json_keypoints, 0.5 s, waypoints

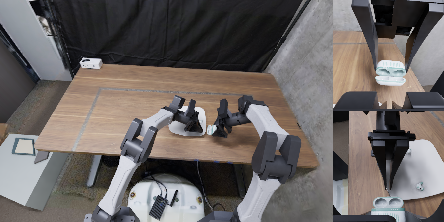R 412 -206 102, 15 72 -67, 97 -23 -3, 58. L 427 -140 65, -23 -94 -24, -97 21 9, 9. Camera -54 44 826, 62 0 -78, 4 -100 3
{"right": {"points": [393.3, -292.7, 182.4, 373.7, -196.8, 102.7, 449.7, -215.2, 100.4]}, "left": {"points": [454.4, -27.1, 94.7, 413.0, -137.1, 66.8, 441.5, -143.3, 64.1]}}

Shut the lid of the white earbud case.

{"right": {"points": [393.1, -292.5, 182.6, 378.4, -197.7, 102.8, 444.6, -213.7, 100.7]}, "left": {"points": [448.3, -27.9, 110.6, 412.6, -138.1, 76.0, 440.7, -142.3, 72.3]}}
